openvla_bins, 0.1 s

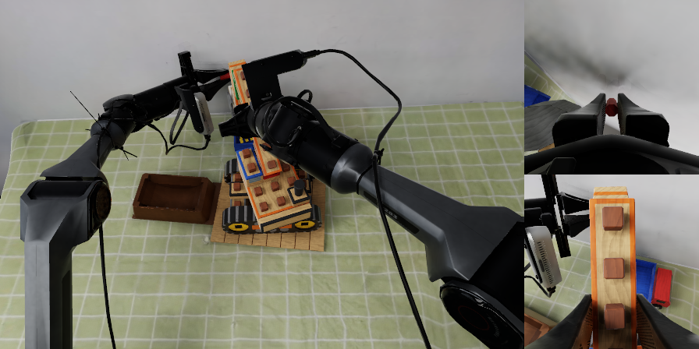R -12 -107 661, -21 -26 94, 95 -28 14, 31. L -84 -210 819, 81 -43 40, -19 -84 -51, 12. Camera 711, -5 -54 -84

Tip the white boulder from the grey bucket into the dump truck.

128 128 128 128 128 128 69 128 128 128 128 128 128 17
